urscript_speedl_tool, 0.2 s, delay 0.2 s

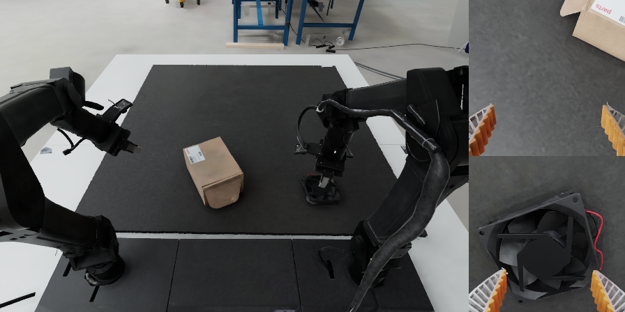R 246 553 467, 0 100 1, 30 -1 95, 59. L -284 449 494, 35 83 43, 80 -2 -60, 70. Camera 626, -1 71 70, 100 1 0

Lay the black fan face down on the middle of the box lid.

speedl(in_tool([0.003, 0.002, 0.007, 0.00, 0.00, 0.00]), a=5) # right
rq_move(90) # right
speedl(in_tool([0.000, 0.000, 0.000, 0.00, 0.00, 0.00]), a=5) # left
rq_move(58) # left
